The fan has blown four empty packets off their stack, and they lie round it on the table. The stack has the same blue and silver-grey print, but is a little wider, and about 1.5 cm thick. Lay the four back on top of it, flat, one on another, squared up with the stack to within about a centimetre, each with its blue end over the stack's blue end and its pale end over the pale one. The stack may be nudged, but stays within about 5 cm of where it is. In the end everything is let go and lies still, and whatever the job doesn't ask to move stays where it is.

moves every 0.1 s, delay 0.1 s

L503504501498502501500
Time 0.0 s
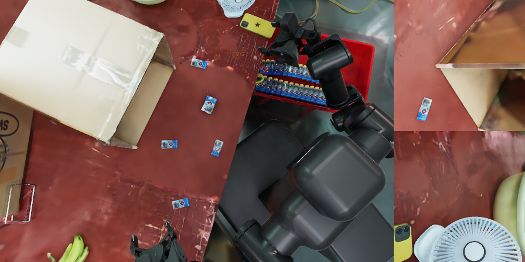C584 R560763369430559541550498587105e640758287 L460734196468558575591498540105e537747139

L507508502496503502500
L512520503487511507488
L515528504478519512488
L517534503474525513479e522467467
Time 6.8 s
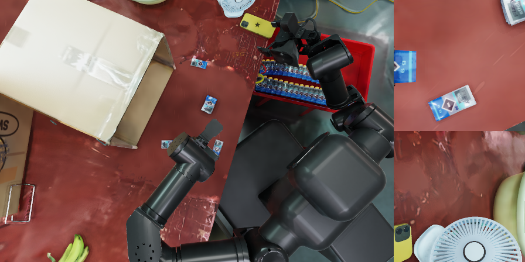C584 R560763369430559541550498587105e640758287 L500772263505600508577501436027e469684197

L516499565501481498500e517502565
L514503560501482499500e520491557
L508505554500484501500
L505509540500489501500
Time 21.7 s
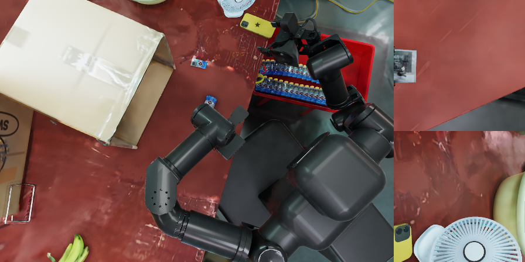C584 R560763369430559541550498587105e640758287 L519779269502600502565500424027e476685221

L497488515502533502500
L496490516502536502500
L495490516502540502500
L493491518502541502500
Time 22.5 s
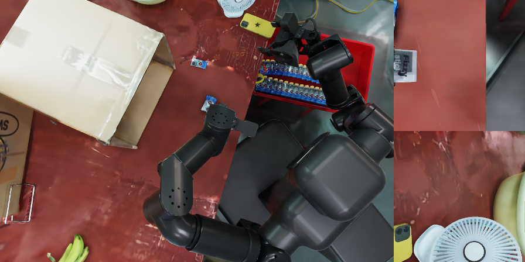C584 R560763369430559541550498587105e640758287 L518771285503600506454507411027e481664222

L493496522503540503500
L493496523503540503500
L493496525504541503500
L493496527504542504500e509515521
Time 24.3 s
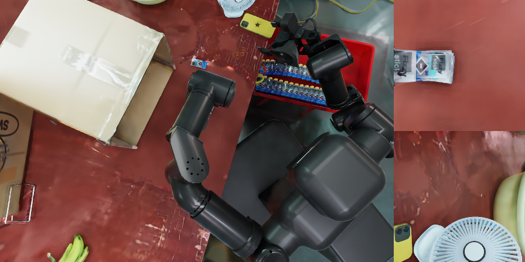C584 R560763369430559541550498587105e640758287 L513773308505599514407499538027e491677240

L497518491
L496524490499501500500
L496524491e493521496
L498522493e494522496
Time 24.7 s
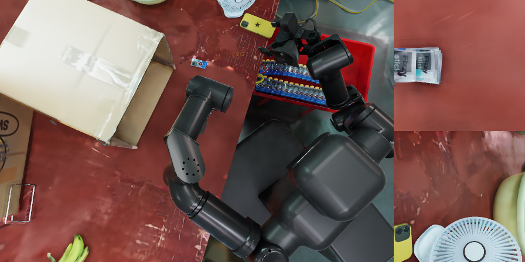C584 R560763369430559541550498587105e640758287 L512781305504599513408499539027e489682239

L501516497
L501510500
L499505501501500500520
L499502500500500500520
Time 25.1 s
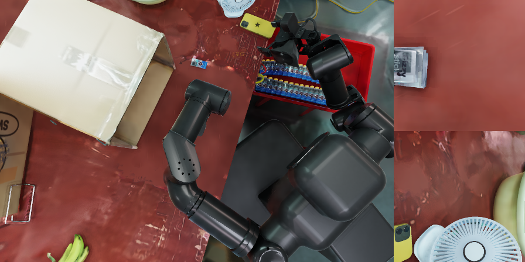C584 R560763369430559541550498587105e640758287 L512786305505599514408500539031e488687238

L499501499500500500514
Le498506498
Le499506499
hold
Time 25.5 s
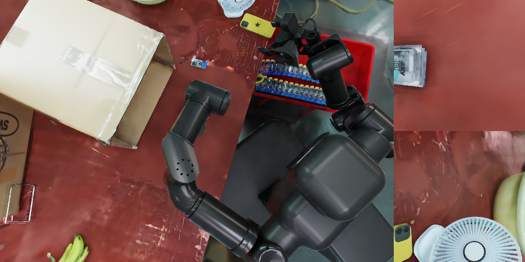C584 R560763369430559541550498587105e640758287 L512787304505599513408500539045e487688238

hold
hold
hold
hold
hold
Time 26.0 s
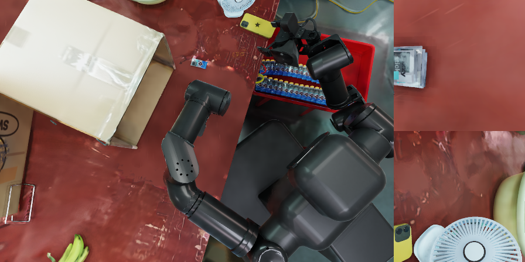C584 R560763369430559541550498587105e640758287 L512786304505599514408500539045e487688237

hold
R494501498501499499500 L500493499
R487501496502498498500 L500487499
R472503490511488490495 L496467490
R461505486519480483495 L491451479
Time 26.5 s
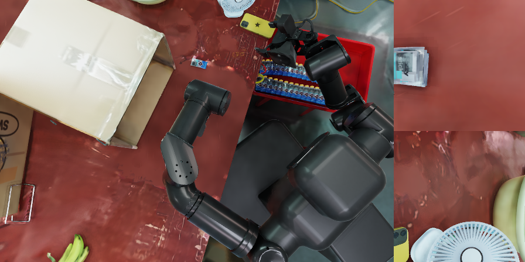C584 R555763368431560541544489589104e642756292 L511781302506599513408500538045e484684233

R459508484523472478490 L482451465
R463509485525468476492 L479459454
R469508488526467475488 L478475449
R471508488526466476491 L481486452
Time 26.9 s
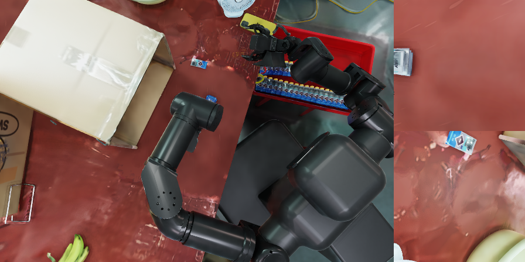C584 R539766361436568535495450587092e647744310 L502764285505599514407500538045e476676218

R473507491525465477487 L486500462
R475508492524464477491 L491507473
R477506494524464479486 L497509484e497499487
R478505495523464480490 L500507493e500497496
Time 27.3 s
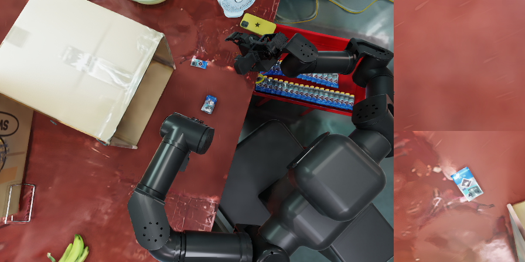C584 R529770356442576528439436547078e644729326 L497765273505599514408499538045e471675205

R479505496521465482486 L500502498
R478504498520465483490
R478504497519465484487
R478503497518464485491
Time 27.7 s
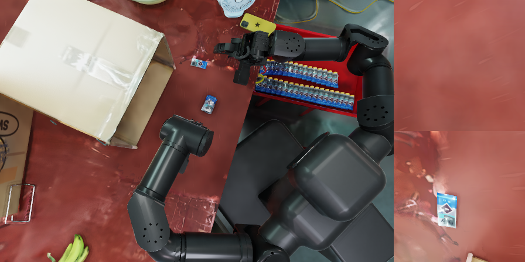C584 R521773353449583522414450489062e633722333 L497766273505599514408499538045e471674204

R478504497517463486489
R478504498516463486493
R477505497515463487492
R476505497515462488494
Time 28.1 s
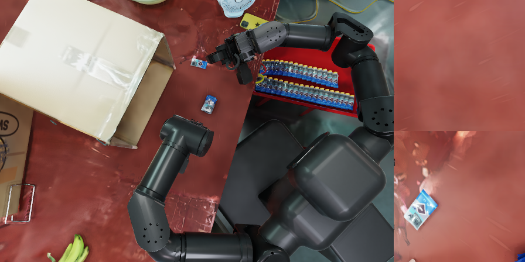C584 R513777350456589515429476434051e616714336 L497766273505599514408499539045e471674204

R478506497513464489495
R479506497512468490500
R483506498509477493500
R486507497505484495500
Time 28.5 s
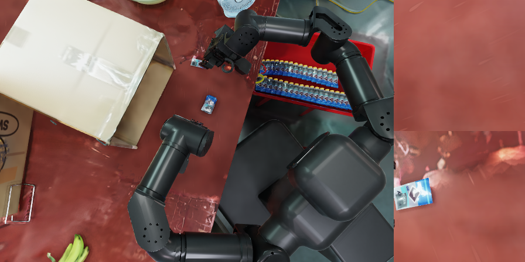C584 R505780348462592511465496406046e598707335 L497766273505599514408499539045e471674204

R492507499503492497500
R496504500502498498500
R499502500
hold
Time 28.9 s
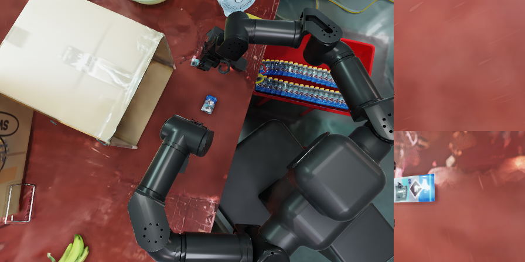C584 R503782348464593510471500404046e592705333 L497766273505599514408499539045e471674204

hold
hold
R499505502500499500500
R498509504
R498515505500498500500
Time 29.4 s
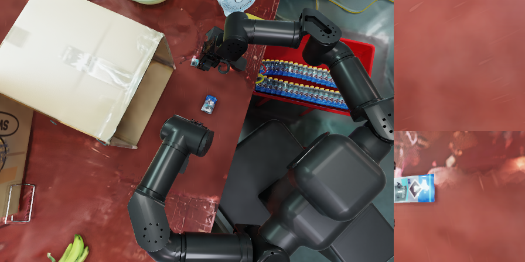C584 R502784349464593510472500404046e591705332 L497766273505599514408499539045e471674204

R497520505
R499521503
R499518502500499500500
R499512501
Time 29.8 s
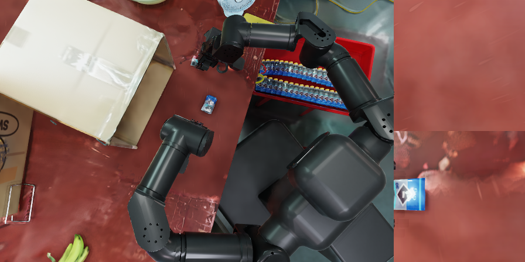C584 R501791351463593509475500403046e589707331 L497766273505599514408499539045e471674204

R500508500
R500504499
R500502499
hold
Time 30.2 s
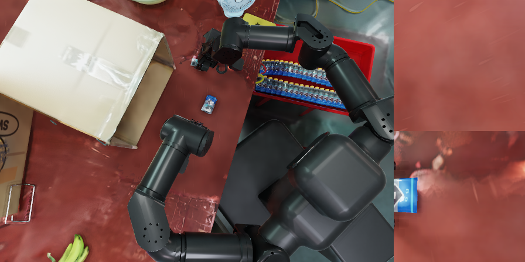C584 R501792351463593509475500403046e589708330 L497766273505599514408499539045e471674204

hold
R500502500
R500504500
R500506500
R500506499
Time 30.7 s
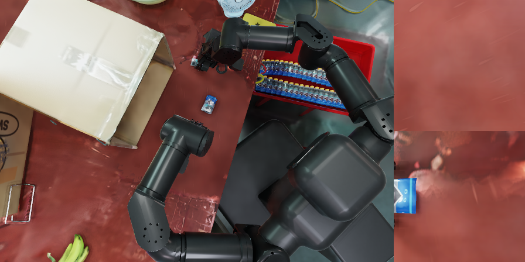C584 R501793351463593509475500403046e588708330 L497766273505599514408499539045e471674204

R500506499
R500506499
R500500500
R500500500
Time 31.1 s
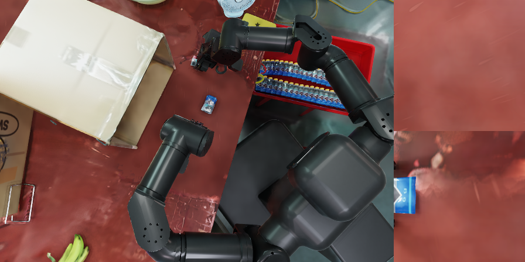C584 R500794351463592509475500403046e588708330 L497766273505599514408499539045e471674204

hold
hold
R501498500500500501491
R501496500500500501491
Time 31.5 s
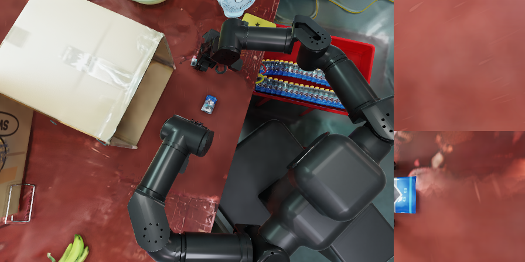C584 R500794351463592509475500403044e587708329 L497766273505599514408499539045e471674204

R500497501500500500477
R499498501500500500481
R499498500500500500488
R500499500500500500494
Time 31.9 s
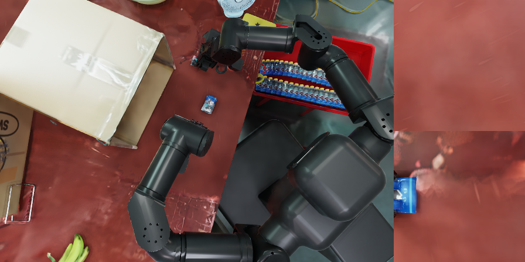C584 R500793351463592509475500403027e588708330 L497766273505599514408499539045e471674204

R499499500500500501494
R499499500500500501494
R500500501500501500504
hold
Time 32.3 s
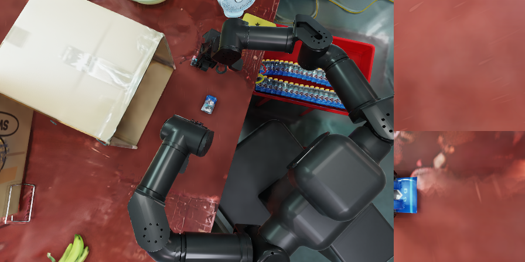C584 R500793351463592509475500403027e588708330 L497766273505599514408499539045e471674204

hold
hold
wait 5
R500493499
R501486499
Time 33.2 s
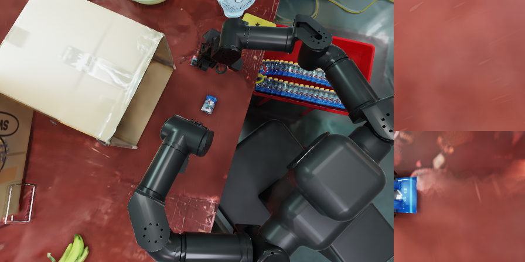C584 R500793350463592509475499403027e588707330 L497766273505599514408499539045e471674204

R503468488501490498500
R506453477501482496500
R505453466502471496500
R507462462502463495500
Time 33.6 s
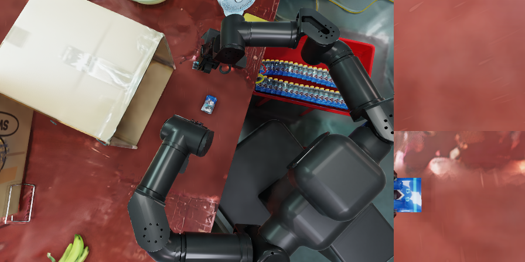C584 R502778340466594500499499400026e590699333 L497766273505599514408499539045e471674204

R511474459502460495500
R511479459502459497500
R513485458501458499500
R514489456499457501500
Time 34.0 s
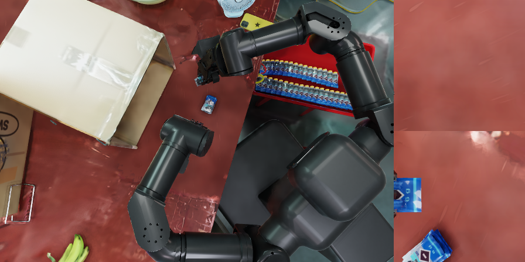C584 R505769321475595481557499418026e591687335 L497766273505599514408499539045e471674204

R515495459498461502500
R514500463498465503500
R511506471498475503500
R509510478498484502500
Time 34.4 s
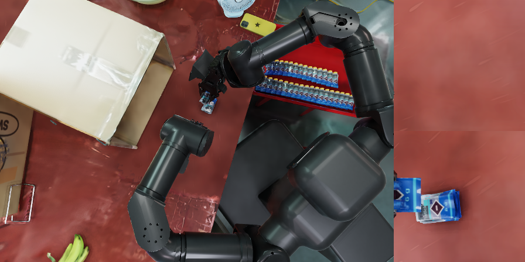C584 R509768305484593468590500456026e594683336 L497766273505599514408499539045e471674204

R506509489499492500500
R504507496
R502504500
R501502501
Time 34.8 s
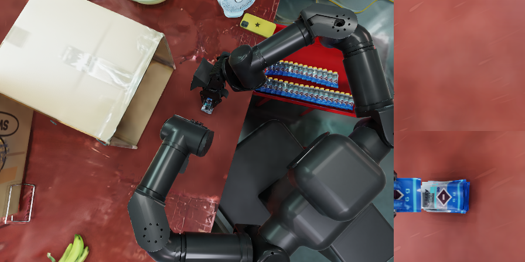C584 R510770302486593465592500462026e594684336 L497766273505599514408499539045e471674204

R501502501
hold
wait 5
R501505501
R501510502
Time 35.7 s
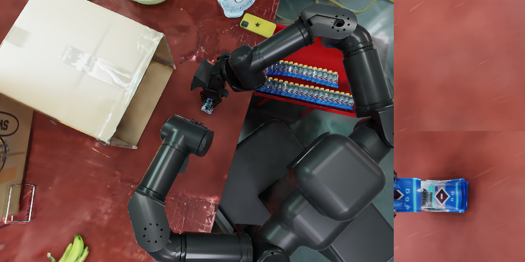C584 R511771302486593466593500462026e594685336 L497766273505599514408499539045e471674204

R502519504
R502526505
R503527503
R502525500
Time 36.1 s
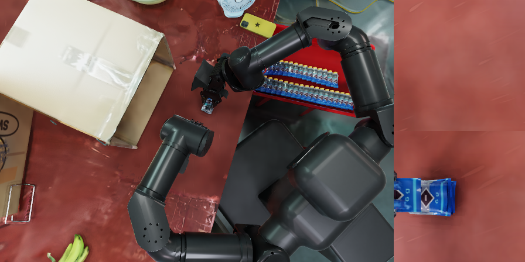C584 R511780304486593466592500462026e593688336 L497766273505599514408499539045e471674204

R501517499
R501512499
R499506500499500500520
R499503499499500500520
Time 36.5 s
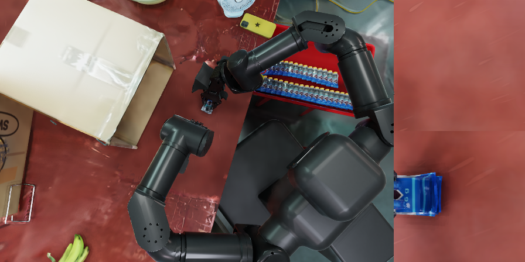C584 R511785303486593465593500462030e593692335 L497766273505599514408499539045e471674204

R500501500500500500514
hold
hold
hold
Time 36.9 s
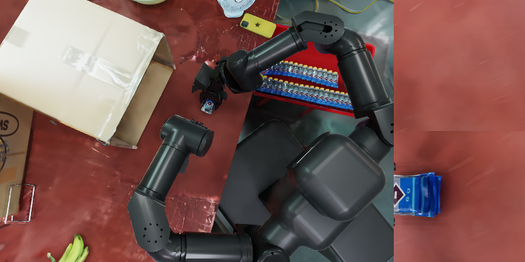C584 R511785303486593465593500462044e593691335 L497766273505599514408499539045e471674204

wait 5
R500494500
R500489500
R500470500
R499454500
R496447500
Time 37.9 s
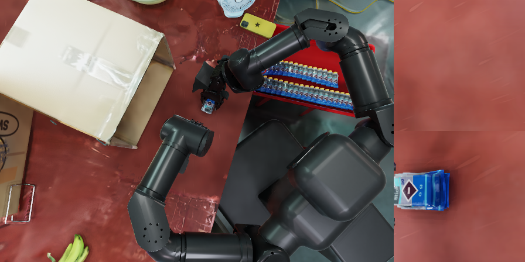C584 R512776303487593465593499462044e594687336 L497766273505599514408499539045e471674204

R496449500
R497461500
R497470500
R499483500
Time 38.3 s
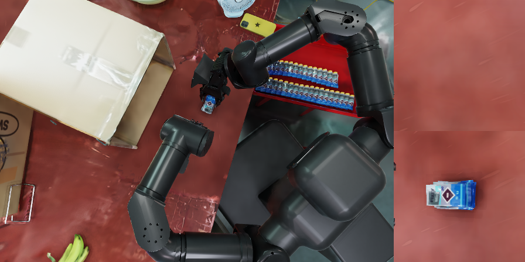C584 R511760302486593465593500462044e596679336 L497766273505599514408499539045e471674204

R499492500
R500497500
R501498500
hold
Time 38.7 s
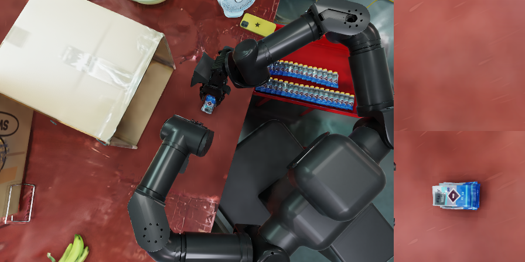C584 R511758302486593465593500462044e596677336 L497766273505599514408499539045e471674204

hold
hold
hold
hold
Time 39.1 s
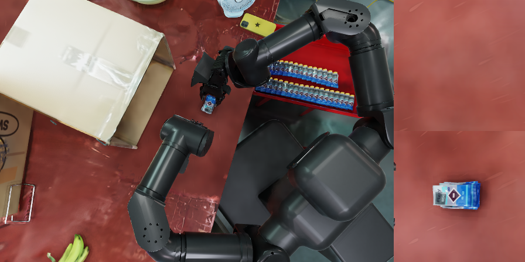C584 R511758302486593465593500462044e596677336 L497766273505599514408499539045e471674204

hold
hold
hold
hold
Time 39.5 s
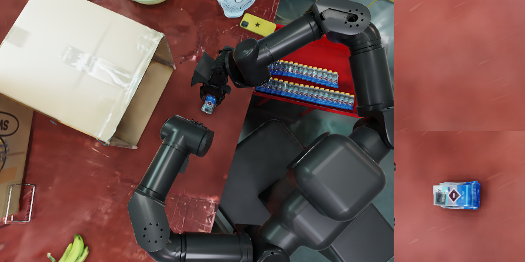C584 R511758302486593465593500462044e596677336 L497766273505599514408499539045e471674204

hold
hold
hold
hold
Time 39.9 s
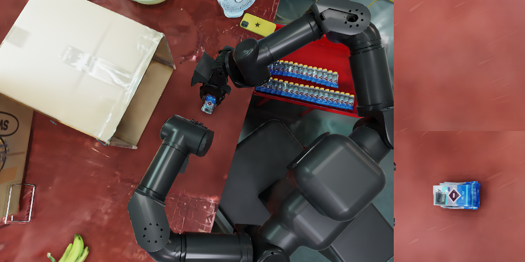C584 R511758302486593465593500462044e596677336 L497766273505599514408499539045e471674204

done
